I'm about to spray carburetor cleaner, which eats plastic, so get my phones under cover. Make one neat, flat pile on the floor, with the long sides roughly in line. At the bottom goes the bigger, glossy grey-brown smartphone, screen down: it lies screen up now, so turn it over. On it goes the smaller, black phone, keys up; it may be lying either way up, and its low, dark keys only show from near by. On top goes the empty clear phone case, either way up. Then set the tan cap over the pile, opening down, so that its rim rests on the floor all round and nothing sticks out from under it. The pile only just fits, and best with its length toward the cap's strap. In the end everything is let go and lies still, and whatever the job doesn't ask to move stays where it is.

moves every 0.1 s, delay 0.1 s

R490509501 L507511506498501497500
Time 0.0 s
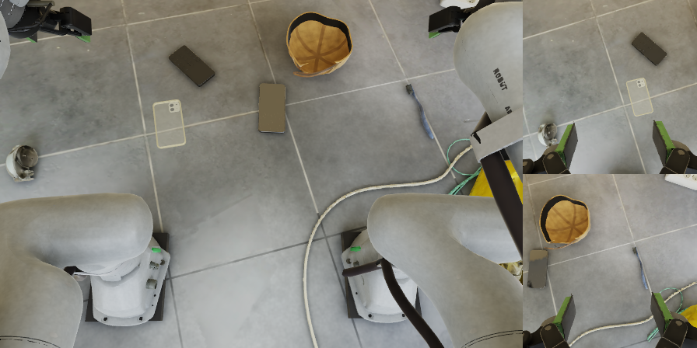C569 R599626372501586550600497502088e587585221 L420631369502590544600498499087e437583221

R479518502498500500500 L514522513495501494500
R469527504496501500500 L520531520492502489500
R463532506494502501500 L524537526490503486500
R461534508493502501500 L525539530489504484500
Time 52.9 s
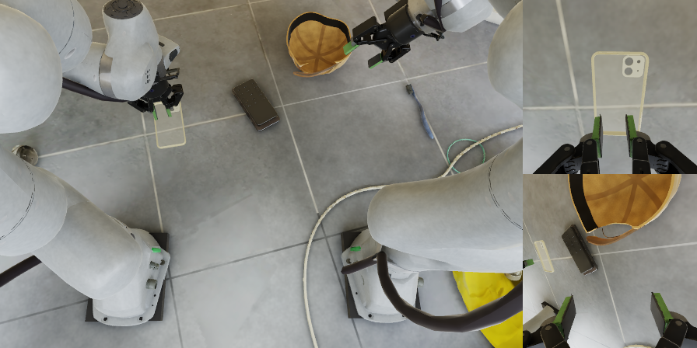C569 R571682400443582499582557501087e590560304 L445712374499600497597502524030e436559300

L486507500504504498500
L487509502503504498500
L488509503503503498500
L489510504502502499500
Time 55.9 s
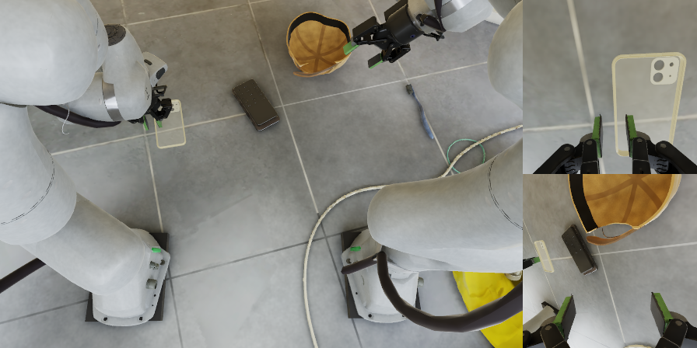C569 R571682400443582499582557501087e590560304 L438722372500600500598500519030e441562309

L500505504
L500505504
L500505504
L500505504
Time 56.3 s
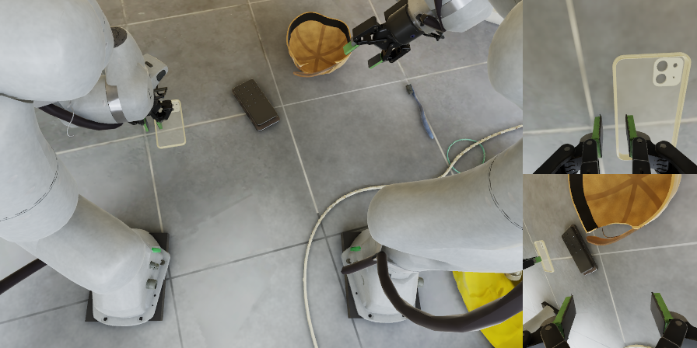C569 R571682400443582499582557501087e590560304 L438723372500600500598500519030e442563311

L500505504
L500503504
L500502504
L500501504
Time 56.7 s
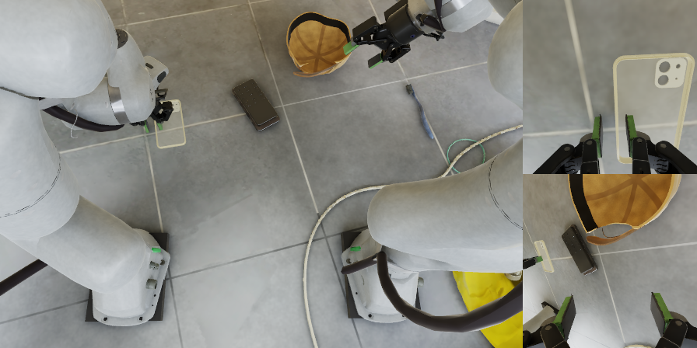C569 R571682400443582499582557501087e590560304 L438725372500600500598500519030e443564313

L501500504
L501500504
L501500504
L500500502
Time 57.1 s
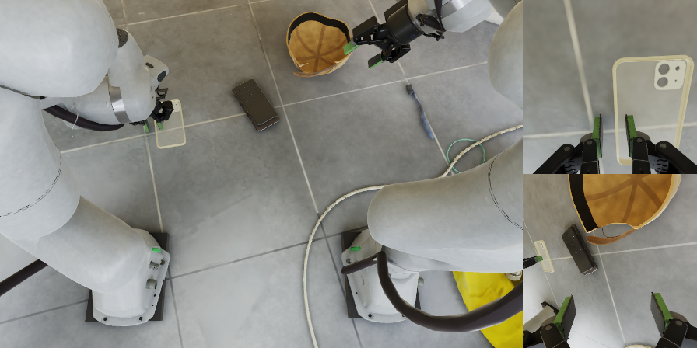C569 R571682400443582499582557501087e590560304 L438725373500600500598500519030e443564313

hold
hold
hold
hold
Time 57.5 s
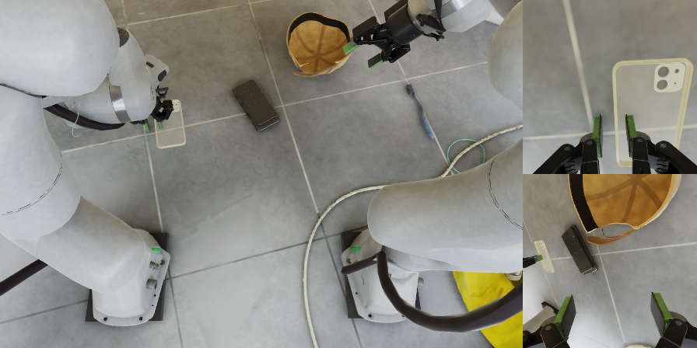C569 R571682400443582499582557501087e590560304 L438725373500600500598500519030e443564313

hold
L501500499499499499470
L501500499499499499470
L501500499499500500471
L501500500500500500486
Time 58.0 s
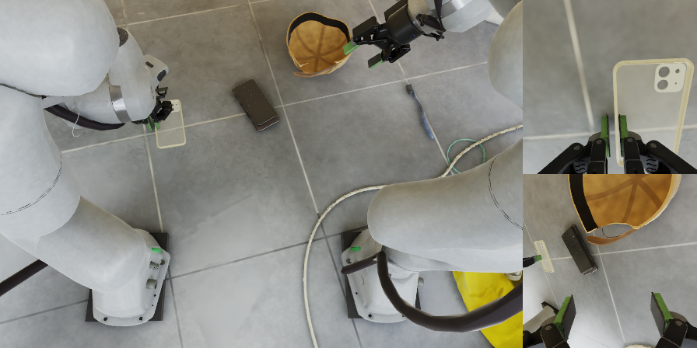C569 R571682400443582499582557501087e590560304 L438725373500600500598500519008e443564313

hold
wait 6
R504496510501500496500 L503485501
R507491520501499492500 L507471501
R508490528501498488500 L517461503500498500498
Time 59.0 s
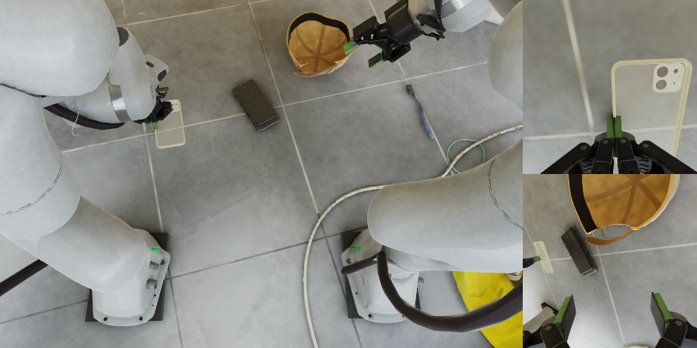C569 R571682401444583500583556501087e589560304 L438724373499600500598501519002e443564312

R508489533499498485500 L529453503500495498498
R506492535499498483500 L537451502501494497498
R504497529498499487500 L530460499501495497498
R505502531498499487460 L531466499501495498498
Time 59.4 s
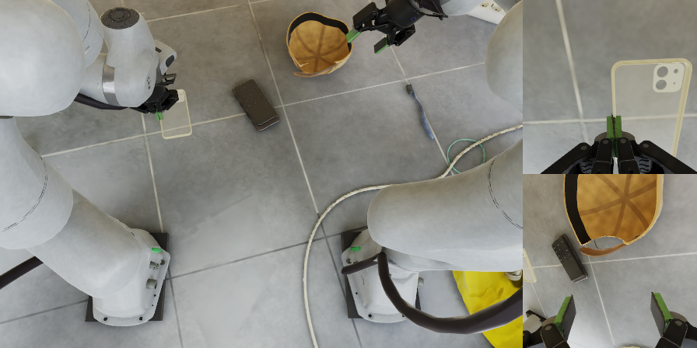C569 R573677409456590501590544505087e589560304 L446713376499600499597501523002e438560304

R508506534497498486460 L534471500501494498498
R510509540497498484460 L541472502500493499498
R507510537497499487470 L535477502500494500498
R506514539498499487484 L537479504500494500498
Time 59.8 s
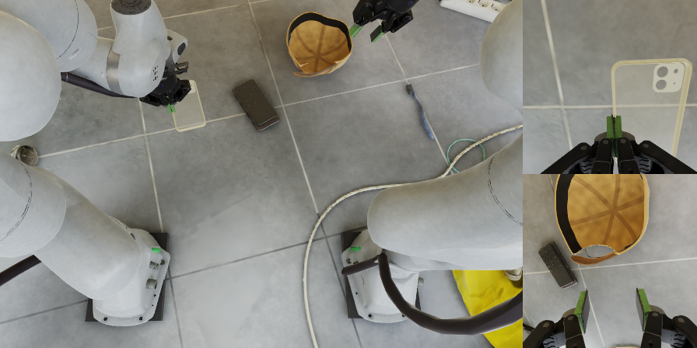C569 R575676414467594501594533506052e588561306 L454707378501600499596500528002e436559299

R507517541498499485495 L538481505501494500498
R509518543498499484500 L543481505501493500498
R506517538498499487500 L536484504500494500498
R506521538498499487500 L538487504500493500498
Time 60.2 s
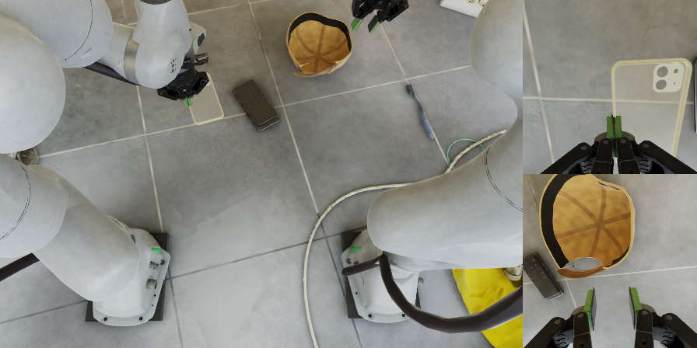C569 R576677422479598501598520509042e588563313 L466703380501600500594500533002e438559298

R508526537498500485500 L540490506500492500498
R509531539499500484500 L545493507499491500498
R507528534499500487500 L538497506499492500498
R507535530499500490500 L539503508499492501498
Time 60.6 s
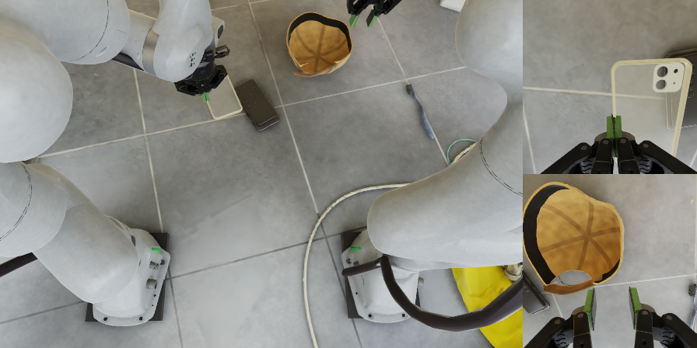C569 R577682429492600501599508510042e587566320 L477699381501600501592499539002e441559298

R508542526499501492500 L540507509499491501498
R509546524499501493500 L543509510499490501498
R509542521498501494500 L538509509499491501498
R507531518498501495500 L531514508499493501498
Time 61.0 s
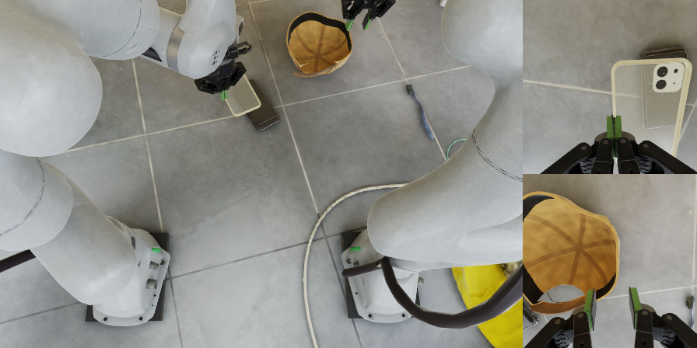C569 R577690433496600501599503511042e586570326 L489700384501600501589499545002e447561302

R506520516499501496500 L523517506499495501498
R506512514499501496500 L517518506499496501498
R505508512500501496500 L514516506500496500498
R505508511499501496500 L513513506500496500498
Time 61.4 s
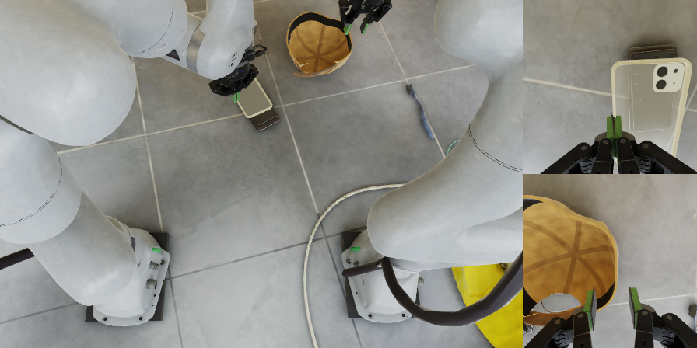C569 R578695435497600500599503511042e586572330 L495705385500600499588501548002e453563307

R505509510499501496500 L513510506501496499498
R504509509499501497500 L512508505501497499498
R503508506 L511508505502497499498
R502506503 L511507505502497500498
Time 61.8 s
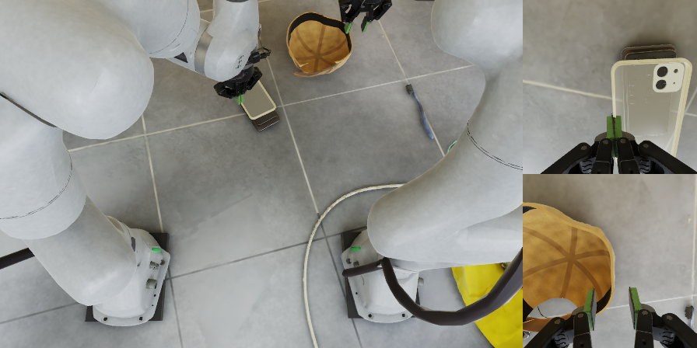C569 R579696437499600501599500511042e586573332 L498708385500600498587501549002e456565309

R501502501 L511508504502497500498
R500498499 L509505504501497500498
R500496498 L507503504501497499498
R500496497 L505501504501497499498
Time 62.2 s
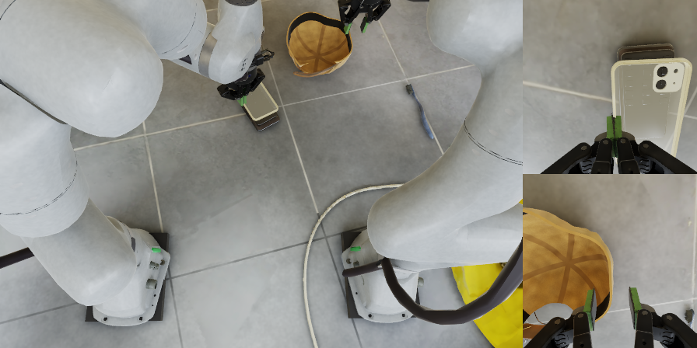C569 R579698438500600500599500510042e586575334 L499710386500600498587501550002e458566311

R500497497 L504500503
R500498497 L504500503
R500498497 L504500503
R500498497 L503500503
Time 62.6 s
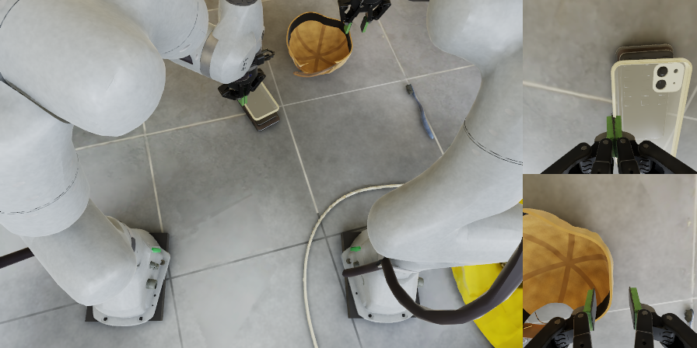C569 R579697439500600500599500510042e586575334 L500711386500600498586501551002e458567311

R500498497 L502500502
R500498497
R500498497
R500498497
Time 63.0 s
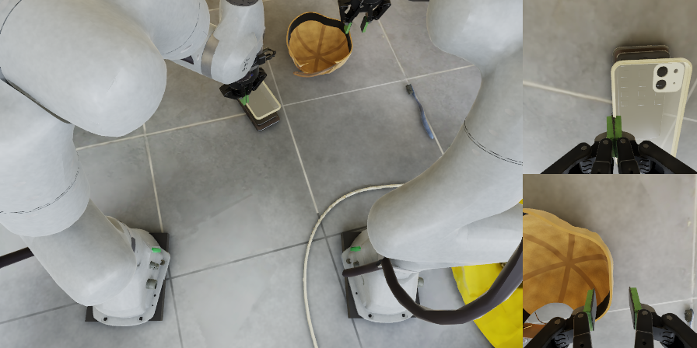C569 R579697439500600500599500510042e586575334 L501711386501600499586500552002e458567311

R500498497
R500499497
R500500497
R500501497
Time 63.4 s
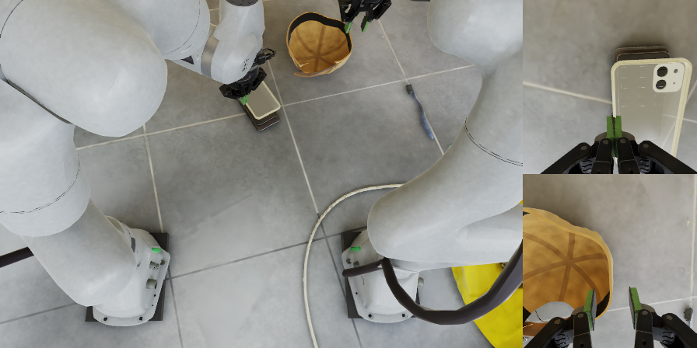C569 R579697438500600500599500510042e586575333 L501711387500600499585500552002e458567311

hold
hold
hold
hold
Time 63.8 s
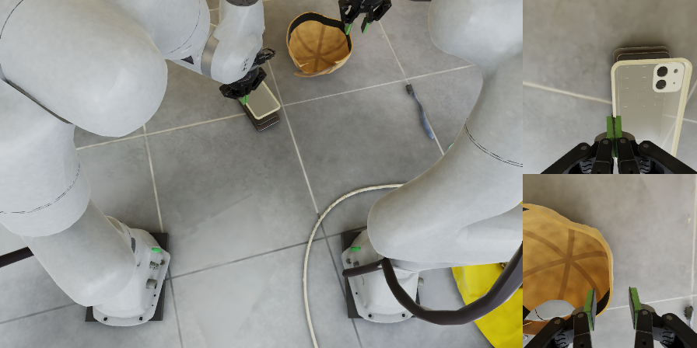C569 R579697437500600499599500510042e586574333 L501711387500600499585500552002e458567311

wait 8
R499507501 L500507500
R499514501 L501513499
R498520502 L501519500
R498525503 L502523499
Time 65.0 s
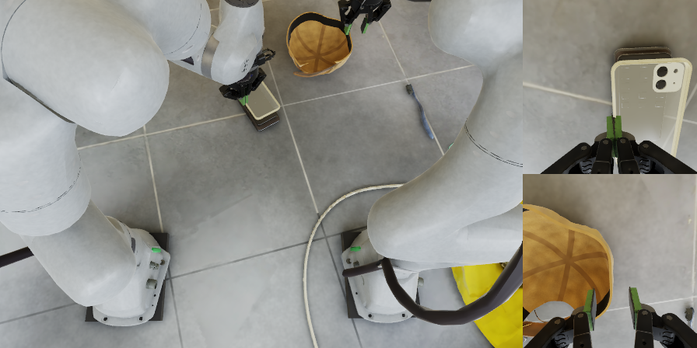C569 R579698437500600500599500510042e586574333 L500712387500600499585500552002e459567312

R498522505 L502519499
R498521506 L503514499
R499520507 L504509500
R499519507 L504505500
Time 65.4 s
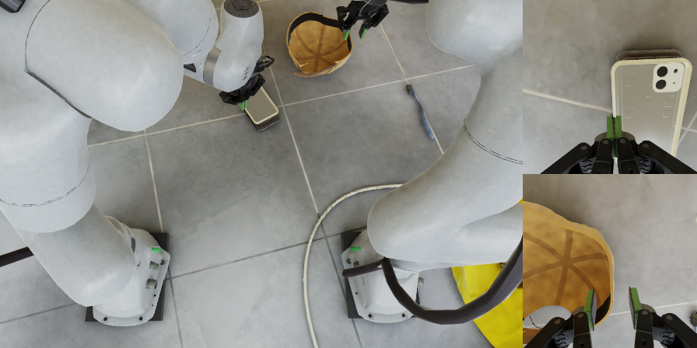C569 R579702437500600500599500510042e586576334 L500717386499600499585501553002e462569314

R499519506 L504504500
R499519506 L504503500
R499516506 L503503500
R499516506 L503503500
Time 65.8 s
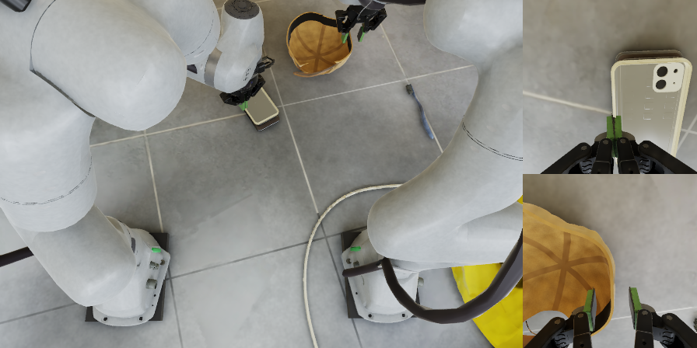C569 R579705437500600500599500510042e586577336 L500718387499600499585501553002e462570315

R500516506 L503504500
R500516506 L503504499
R500514506 L503503499
R500512506 L503503499
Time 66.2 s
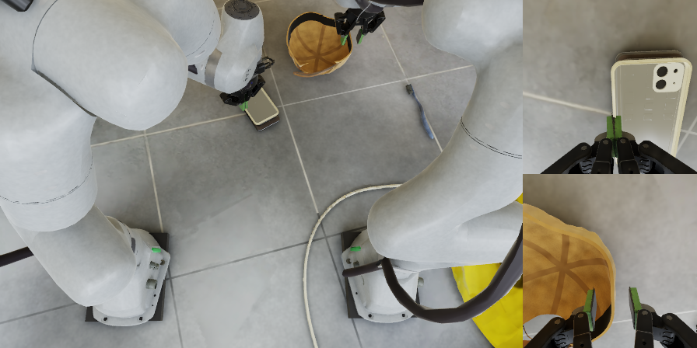C569 R578707437499600500599501510042e586578337 L500719387499600500585501553002e463570315

R500510506 L503502500
R500508506 L503502500
R500507506 L502501500
R500505506
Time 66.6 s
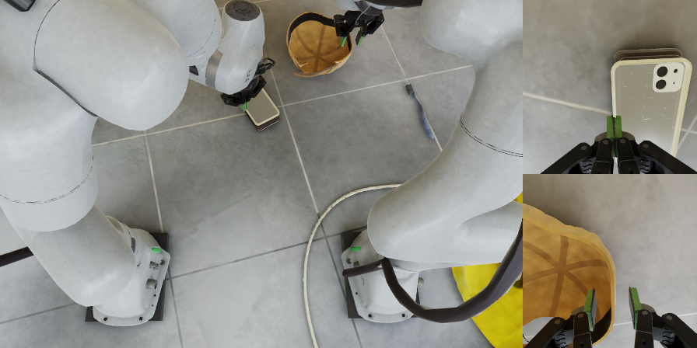C569 R578709437499600500599501510042e586578338 L501719386500600500585500552002e463570315

R500503506
R500501505
R500499503
hold
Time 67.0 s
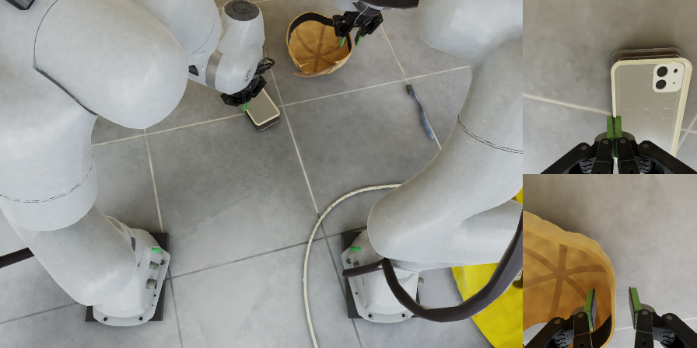C569 R578711438500600500599500510042e586580339 L501719387500600499586500552002e463570316

R501498499
R501499498
R501499497
R500499497
R500499497
R500499498
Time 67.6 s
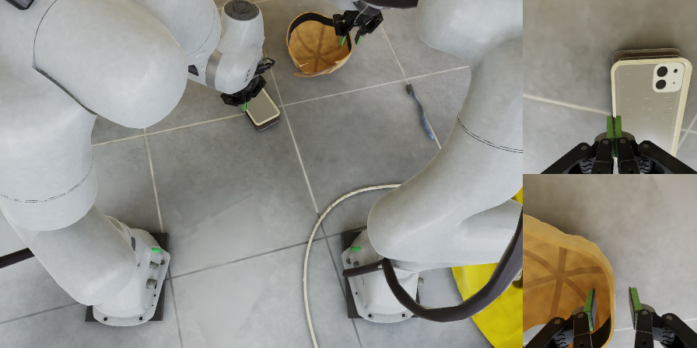C569 R578710439500600500599500510042e586580339 L501719387501600499586500552002e463570316

R500499498
hold
hold
R500499499500499500460 L500500500501500500528
R500499499500499500460 L500500500501500500528
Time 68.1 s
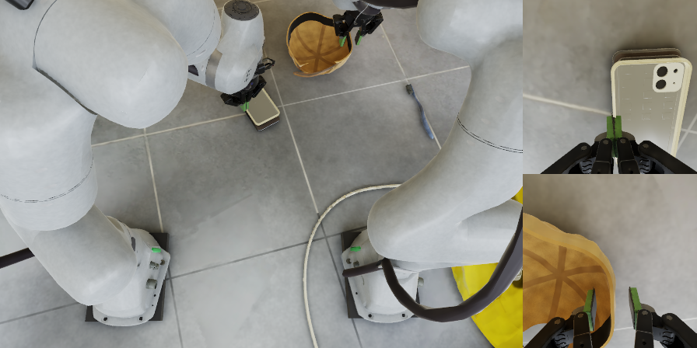C569 R579710438500600500599500510041e586580339 L501719387501600499586500552002e463570316

R500499499500499500460 L500500499500500500527
R500499499500499500474 L500500499500500501515
R499499499500499500488 L499500498
R499498499500499500493 L499500498
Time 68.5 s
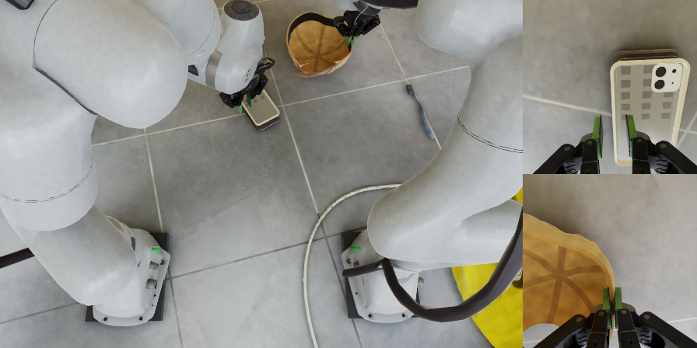C569 R579711438500600500599500510006e586580339 L501719387501600500586500552030e463570316

R499499499500499500493 L499500498
R500499499500500500494 L499500498
L499500499
hold
L498500499
L498500500
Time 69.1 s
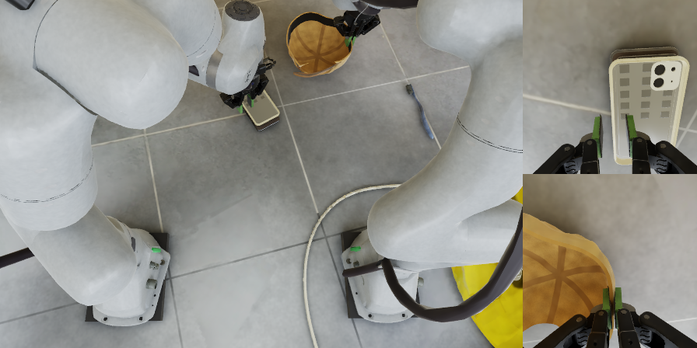C569 R579710438500600500599500511006e586580339 L501719387501600500586500551030e463570316

R498484499 L498498500
R496470498 L498496500
R490458497501499504494 L498493500
R483451496502499508494 L499490500
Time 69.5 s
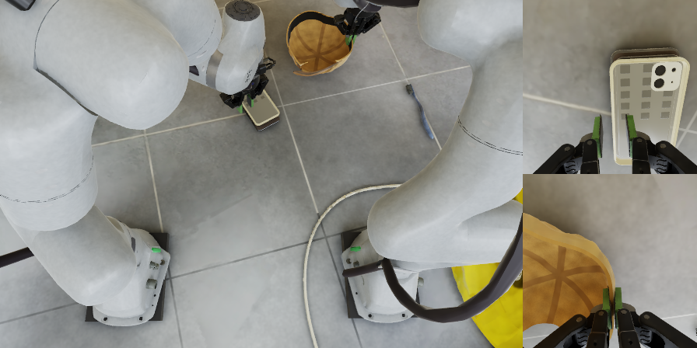C569 R578707438501600499599499511006e586578338 L501719387500600500585500552030e463570315

R480454495502498511494 L499488500
R476462492503497518494 L500482501
R475471490504496523494 L501476501
R474479489505496527494 L500463501
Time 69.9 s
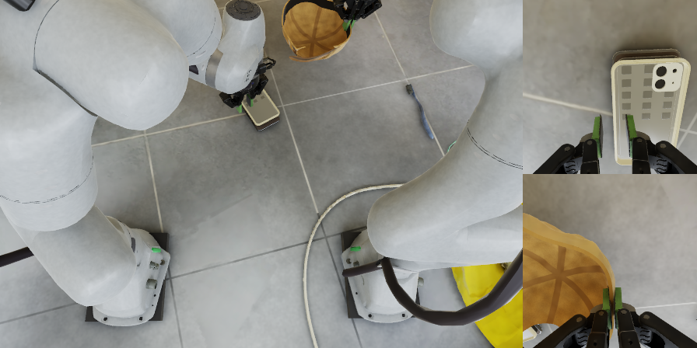C569 R572693438490600501599509513006e586573331 L501718387499600500585501552030e462570315

R474482489505496528494 L499452500
R475486490505497525494 L497444499499498497500
R476488492505497522494 L495439497498497494500
R476489493504497520494 L492439496497495492500
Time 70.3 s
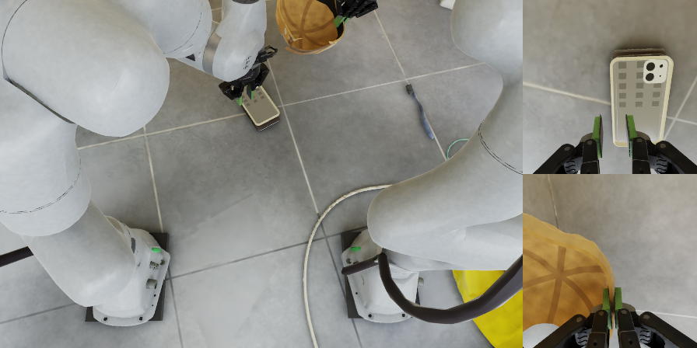C569 R564688435465593504592534518006e590571328 L501708388500600499585500553030e458566311

R482492495503498514494 L493454495497496493500
R481492495504499515494 L492456494495494490492
R478491495504499518494 L492456492493491487492
R478492494504499518494 L492458493493491486493
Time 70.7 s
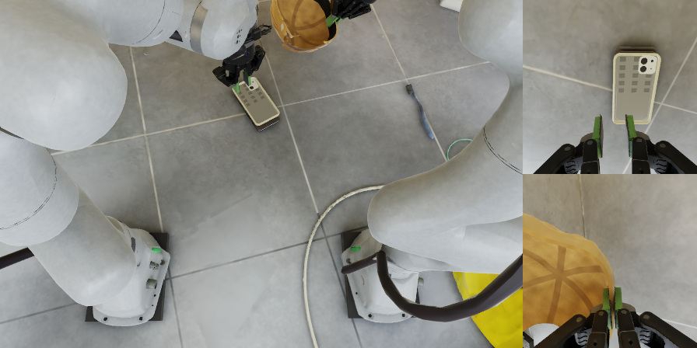C569 R557686433451587504585547522006e592570327 L499695388506600496581497558025e450562304

R478492494505498520494 L491452494493491484500
R476493495505499521494 L491447494493491482500
R478494496505499519494 L493450494494492483500
R476496497505499520494 L493448494494491483500
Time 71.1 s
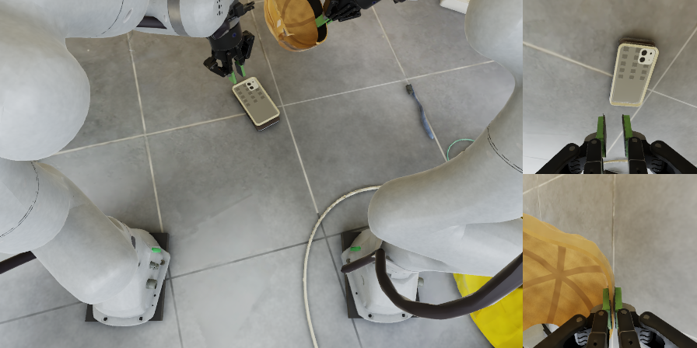C569 R550684430435576504574562527006e594570327 L496683387519598491573492567022e443559299

R472498499505499522494 L493446494493490482500
R476500501504499520494 L495453494494492483500
R474503502504499521494 L495451496494491482500
R471503503504499524494 L495448497493489480500
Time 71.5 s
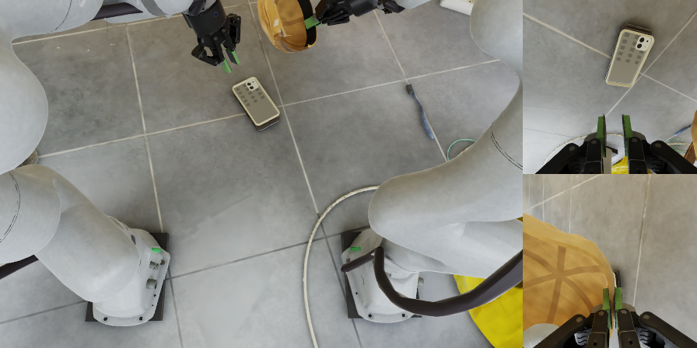C569 R541682427423563503561573531006e595571327 L493671386533593486564488576022e435558293

R477503505504500520494 L498457497495492483500
R475503505504500522494 L498456498495491482500
R471502506505500525494 L500454497495489480500
R467501506506500528494 L501454497493487478500
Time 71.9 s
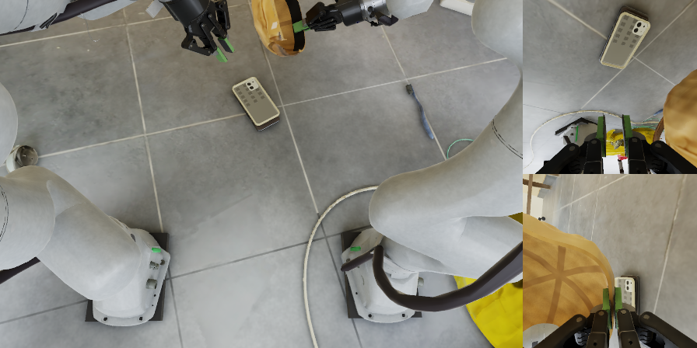C569 R533682424412548501545582535006e598575332 L491661385548586484552486584022e430557289

R465502508506500530494 L501455496493485477500
R465503510505500531494 L511466494493486479500
R465503512505500531494 L522477490494488481500
R476503516504502524494 L521485490496492487500
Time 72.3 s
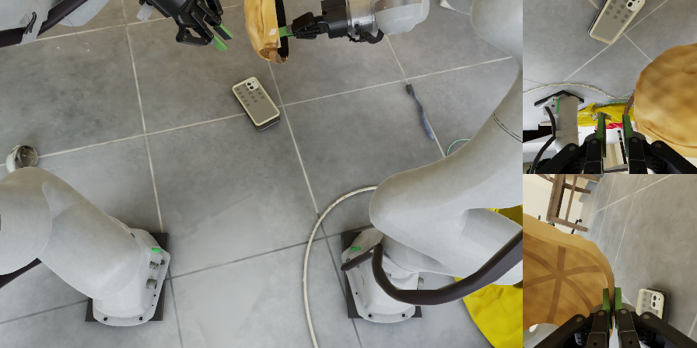C569 R522682420403524497521589540006e603582338 L492652385566574486537485592022e427557286

R479503518503504518494 L515489492499495492500
R481501519502505512494 L510488496501497494500
R481498517502505509494 L508487499502497495500
R482497515502504508494 L507487500502498496500
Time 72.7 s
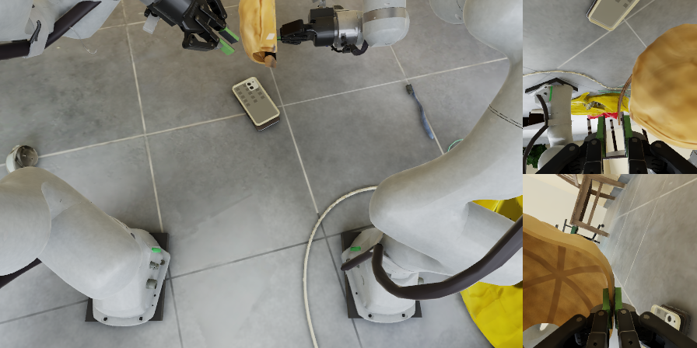C569 R514684420400509496506591541006e606590345 L495652383570569485532487594022e426557285

R484498515502504507494 L506487500503498496500
R487501515501505506494 L505489499503498497500
R488502515501505506494 L502493499502498498500
R489504515501505506494 L500497499
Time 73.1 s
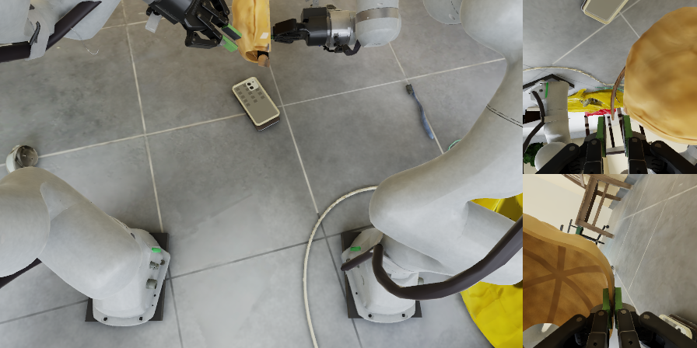C569 R510683419400505495503591542006e605591346 L497649383573568487531485594022e425557284

R489504515501505505494
R490504515501505505494 L498502502
R492504515500505505494 L498502502
R495504516500505504494 L499502502
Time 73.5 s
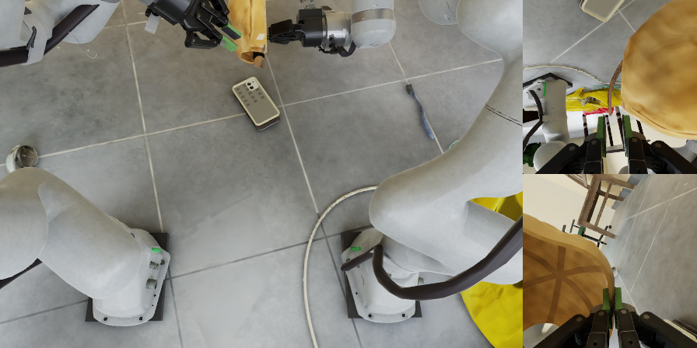C569 R507683419400504494501590543006e604592347 L497648382573567489530484594022e424557282

R497503516500506504494 L500501502
R498503516501506504494 L500501502
R498503516501506504494 L501501502
R498503515500505504494 L500501502
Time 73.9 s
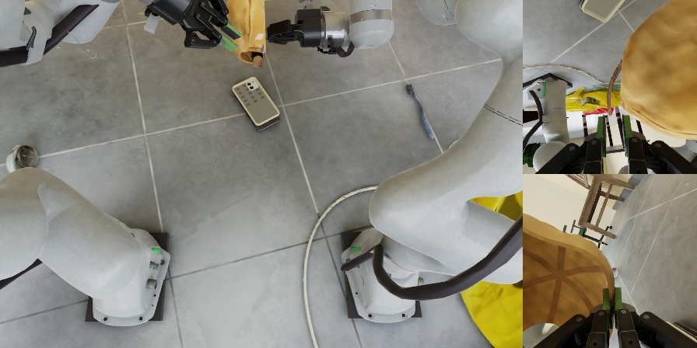C569 R506683419400503495500590543006e604593348 L497648382573567489529484594022e424557282

R499504513500504503494 L500501502
R500504510500503502494 L500501502
R500503506 L500501502
R501500503 L500501502
